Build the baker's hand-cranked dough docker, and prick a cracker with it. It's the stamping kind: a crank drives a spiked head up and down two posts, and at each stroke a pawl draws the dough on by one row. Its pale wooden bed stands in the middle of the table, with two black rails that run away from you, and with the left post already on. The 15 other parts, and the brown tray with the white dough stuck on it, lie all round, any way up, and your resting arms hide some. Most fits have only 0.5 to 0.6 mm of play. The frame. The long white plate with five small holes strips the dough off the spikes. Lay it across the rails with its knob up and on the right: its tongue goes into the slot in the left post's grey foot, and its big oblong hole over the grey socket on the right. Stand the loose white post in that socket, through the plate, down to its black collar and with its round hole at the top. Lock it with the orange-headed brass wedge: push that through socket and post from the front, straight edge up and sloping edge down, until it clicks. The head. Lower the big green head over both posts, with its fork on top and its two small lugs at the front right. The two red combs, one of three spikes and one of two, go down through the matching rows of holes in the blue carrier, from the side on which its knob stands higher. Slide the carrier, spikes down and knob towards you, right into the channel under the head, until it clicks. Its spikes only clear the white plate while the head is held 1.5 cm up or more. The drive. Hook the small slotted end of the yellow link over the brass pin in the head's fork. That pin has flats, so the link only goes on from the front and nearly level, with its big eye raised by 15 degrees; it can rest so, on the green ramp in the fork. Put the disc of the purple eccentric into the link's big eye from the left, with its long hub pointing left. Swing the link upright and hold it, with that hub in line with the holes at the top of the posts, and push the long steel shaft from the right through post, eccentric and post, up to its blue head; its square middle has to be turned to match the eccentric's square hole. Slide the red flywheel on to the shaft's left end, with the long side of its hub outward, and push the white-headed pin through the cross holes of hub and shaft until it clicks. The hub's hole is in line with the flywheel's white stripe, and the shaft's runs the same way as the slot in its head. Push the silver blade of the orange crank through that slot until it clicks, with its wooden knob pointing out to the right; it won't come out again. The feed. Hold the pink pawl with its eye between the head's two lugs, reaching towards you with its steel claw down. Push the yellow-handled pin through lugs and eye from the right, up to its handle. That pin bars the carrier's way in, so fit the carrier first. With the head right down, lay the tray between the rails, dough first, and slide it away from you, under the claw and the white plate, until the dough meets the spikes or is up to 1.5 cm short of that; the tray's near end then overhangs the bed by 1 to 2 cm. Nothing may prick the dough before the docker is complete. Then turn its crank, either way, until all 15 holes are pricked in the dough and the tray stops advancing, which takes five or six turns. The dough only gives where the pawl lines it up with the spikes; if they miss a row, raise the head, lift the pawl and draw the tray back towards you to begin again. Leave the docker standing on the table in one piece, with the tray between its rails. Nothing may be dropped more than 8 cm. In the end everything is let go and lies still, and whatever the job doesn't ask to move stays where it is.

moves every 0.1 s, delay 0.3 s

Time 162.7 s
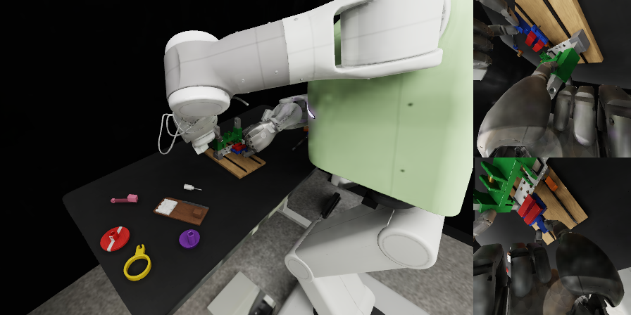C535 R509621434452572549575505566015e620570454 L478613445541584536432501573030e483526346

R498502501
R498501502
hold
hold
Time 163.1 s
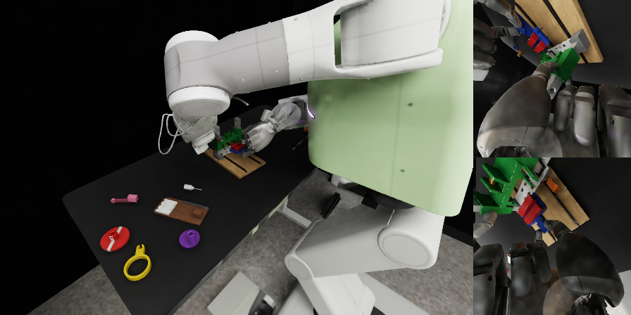C535 R508621434452572550575505566015e620571452 L478613445541584536432501573030e483526346

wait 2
R499500501501500500490
R498500502
R498500502
R497500503
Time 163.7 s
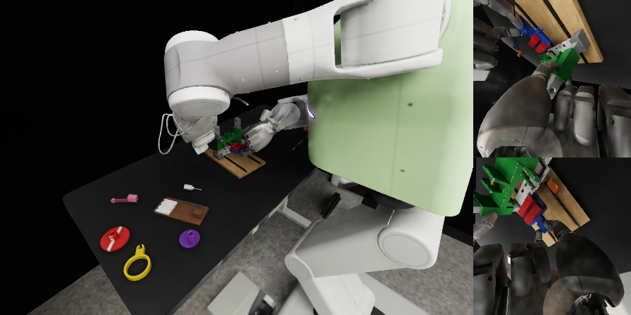C535 R508621435452572550575504566015e620571452 L478613445541584536432501573030e483526346

R497500502
R498500502501501500490
R498500503
R498500503
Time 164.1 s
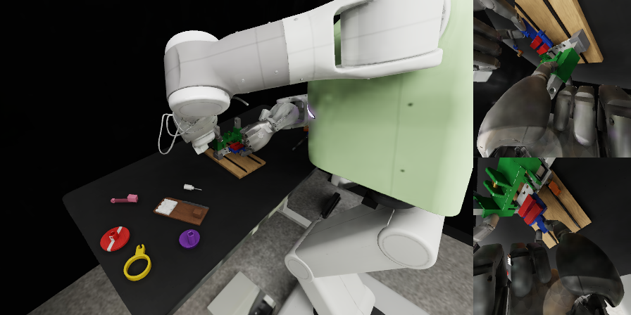C535 R507621436452571551575504566015e619571452 L478613445541584536432501573030e483526346

R497500502e500503495
R498500502e500503494
R499500501
R498500503
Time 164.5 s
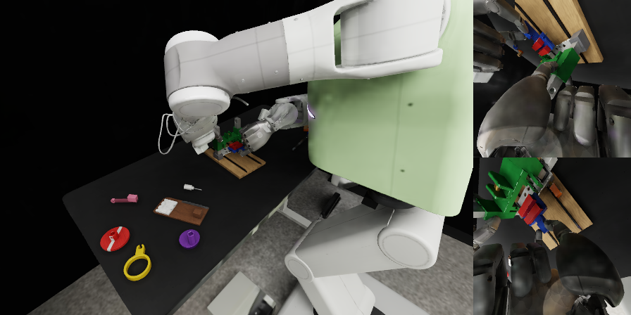C535 R506621437452571552576503565015e618571452 L478613445541584536432501573030e483526346

R497500503
R498500503
R499500502
hold
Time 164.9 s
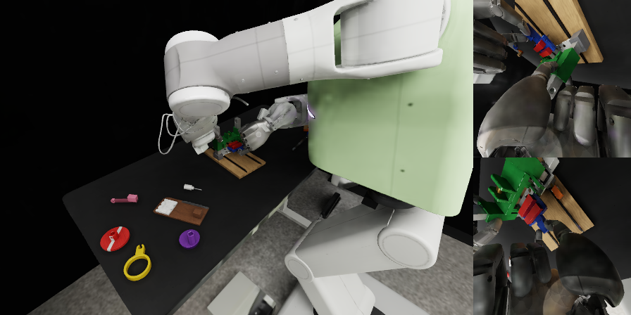C535 R505621438452571552576503565015e618572451 L478613445541584536432501573030e483526346

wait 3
R499500501500500501490
R498500502
R498500503501500502490
R497500503
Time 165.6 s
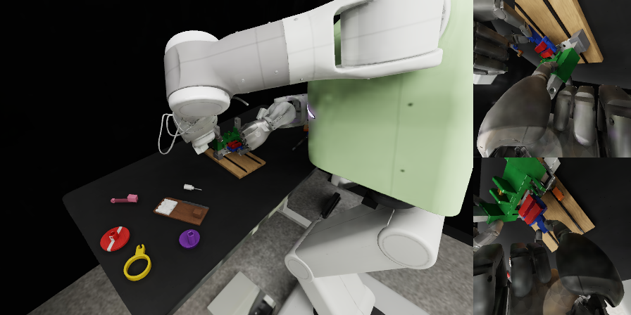C535 R504621439452571551575504566014e618572451 L478613445541584536432501573030e483526346

R499501502
R498500501
R497500502
R497499503
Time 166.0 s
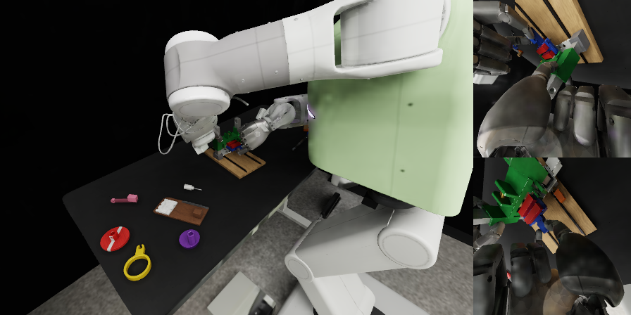C535 R504622440451570552575504566014e617572451 L478613445541584536432501573030e483526346

R497499503
R498500502e500502495
Re501503495
hold
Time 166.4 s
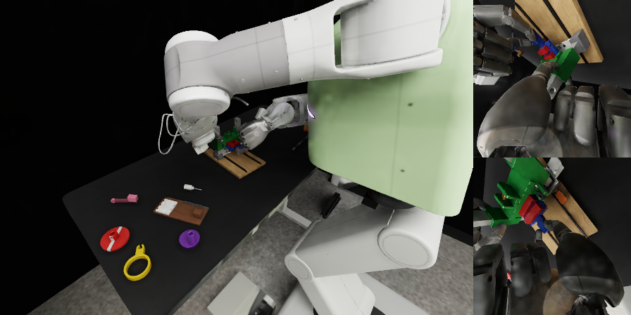C535 R503622441450570552575505566014e617572451 L478613445541584536432501573030e483526346

hold
hold
hold
hold
